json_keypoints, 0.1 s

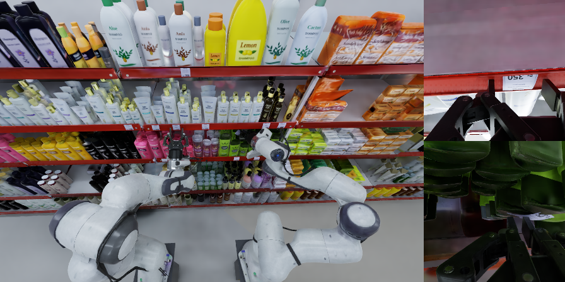R 618 -259 509, 87 27 -42, -29 96 3, 14. L 537 143 626, 80 -5 60, 0 100 9, 60. Camera -129 -18 1276, 66 -4 -75, -4 -100 1
{"right": {"points": [514.0, -291.9, 558.4, 623.0, -275.6, 508.1, 613.4, -243.4, 508.9]}, "left": {"points": [440.8, 149.5, 554.5, 537.0, 183.3, 629.5, 537.1, 103.3, 622.4]}}

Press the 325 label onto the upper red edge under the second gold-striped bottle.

{"right": {"points": [516.8, -288.9, 557.5, 625.5, -275.8, 505.6, 616.3, -243.1, 505.7]}, "left": {"points": [388.0, 147.7, 549.8, 493.0, 187.6, 608.1, 496.2, 107.9, 601.9]}}
